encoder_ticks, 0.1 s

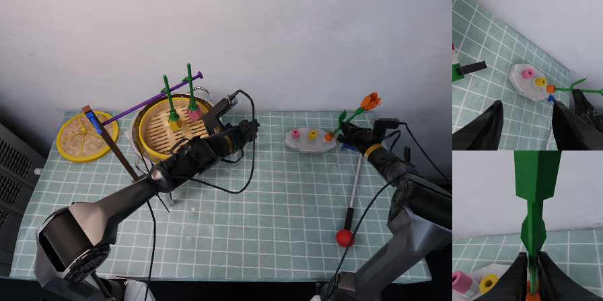R joints -28 113 -59 -65 -45 54, 489 -399 131, 90 24 -37, 16 -96 -25, 7. L joints -45 102 -84 15 23 -84, 383 -68 250, 64 -50 -59, 14 -67 73, 39. Camera -17 -15 849, 50 1 -87, 1 -100 0
1733,3337,1379,1305,1535,2665,7,1533,3203,1092,2224,2304,1094,39

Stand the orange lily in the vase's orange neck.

1737,3341,1379,1301,1538,2668,0,1533,3203,1092,2224,2304,1094,40
